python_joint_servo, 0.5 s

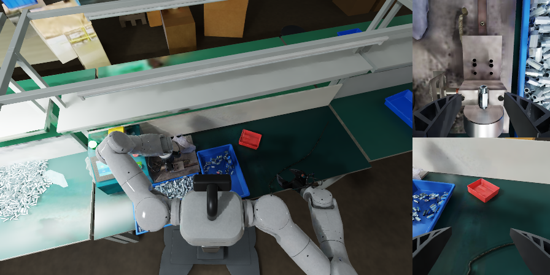R joints 5 50 -30 -121 51 8 34, 262 -407 221, 76 33 -56, 39 -92 -1, 80. L joints 154 52 -112 -102 -69 31 -21, 368 254 96, 0 0 -100, -97 -26 0, 59. Camera -166 8 1314, 52 2 -85, 1 -100 -1
right.servo_j([0.083, 0.872, -0.528, -2.114, 0.891, 0.133, 0.599])
right.gripper.move(0.080)
left.servo_j([2.695, 0.914, -1.961, -1.788, -1.209, 0.541, -0.366])
left.gripper.move(0.059)

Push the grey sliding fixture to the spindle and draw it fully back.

left.servo_j([2.701, 0.927, -1.971, -1.786, -1.223, 0.558, -0.360])
left.gripper.move(0.050)
